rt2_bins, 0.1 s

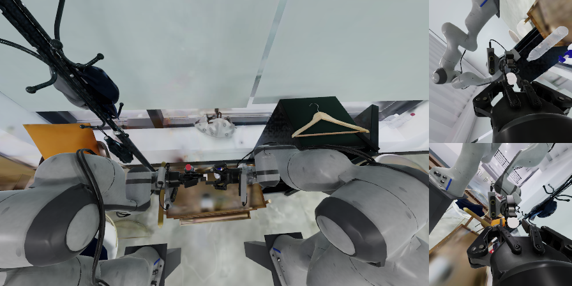R 338 38 1009, -1 100 -1, 71 1 70, 56. L 339 55 1010, 1 -100 0, 71 0 -71, 30. Camera 98 48 1737, 51 -7 -86, -7 -100 4

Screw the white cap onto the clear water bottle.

0 128 128 128 128 128 128 209 128 128 128 128 128 128 255
